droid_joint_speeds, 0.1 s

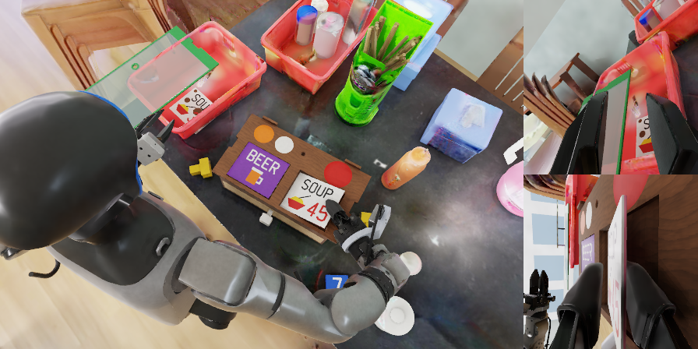R joints -13 -64 11 40 79 55 71, 228 -247 109, 57 77 -28, -4 -32 -95, 14. L joints 25 34 -18 -45 25 16 17, 227 139 187, 99 -13 -5, -13 -71 -69, 26. Camera -4 -202 809, 31 15 -94, 43 -90 -1

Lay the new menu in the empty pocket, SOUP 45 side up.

[0.02, -0.06, 0.08, 0.14, -0.13, -0.06, 0.29, 0.82, 0.08, -0.12, -0.15, 0.18, 0.77, 0.32, 0.10, 0.68]
